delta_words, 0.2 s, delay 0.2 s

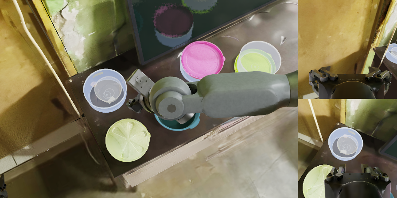R -47 951 402, -32 86 40, 62 -13 78, 41. L -419 865 141, -16 58 80, 98 0 19, 102. Camera 1093, 0 92 38, 100 0 0

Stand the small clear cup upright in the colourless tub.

R left 49 down 15 away 15 tipnear 1 ccw 1 tipright 4 close 12
